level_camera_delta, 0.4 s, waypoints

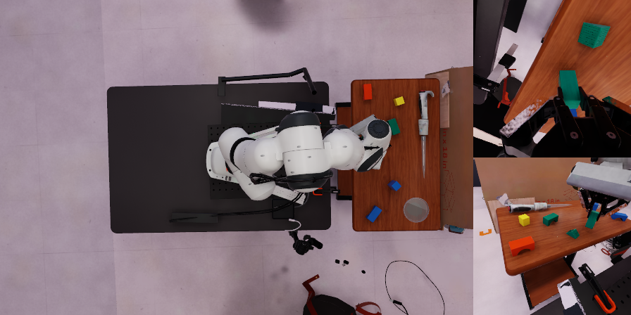R 468 1957 -60, 18 93 -31, 86 0 51, 29. Camera 2018, -3 100 -3, 100 3 0

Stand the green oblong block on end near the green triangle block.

R489507504484476487472
